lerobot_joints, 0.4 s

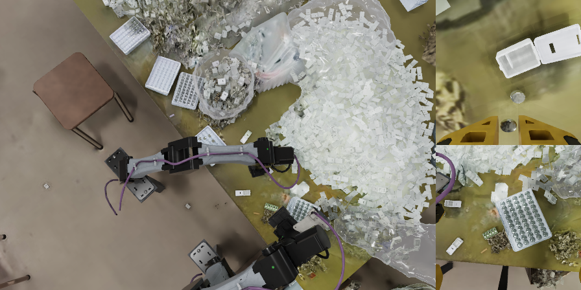R joints -13 76 99 -83 -7 -11, 276 -272 321, 51 1 -86, 1 -100 -1, 93. L joints -39 136 117 -71 0 -9, 357 -58 39, -1 1 -100, -50 -87 0, 9. Camera 136 -95 1357, 13 14 -98, 73 -69 0
{"right_j1.pos": -12.7, "right_j2.pos": 76.2, "right_j3.pos": 98.7, "right_j4.pos": -82.5, "right_j5.pos": -7.0, "right_j6.pos": -11.2, "right_grip.pos": 100, "left_j1.pos": -38.9, "left_j2.pos": 136.4, "left_j3.pos": 116.5, "left_j4.pos": -70.9, "left_j5.pos": -0.1, "left_j6.pos": -9.0, "left_grip.pos": 10}

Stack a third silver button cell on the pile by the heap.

{"right_j1.pos": -12.7, "right_j2.pos": 76.2, "right_j3.pos": 98.7, "right_j4.pos": -82.5, "right_j5.pos": -7.0, "right_j6.pos": -11.2, "right_grip.pos": 100, "left_j1.pos": -39.8, "left_j2.pos": 136.5, "left_j3.pos": 116.7, "left_j4.pos": -70.0, "left_j5.pos": -0.1, "left_j6.pos": -8.6, "left_grip.pos": 5}
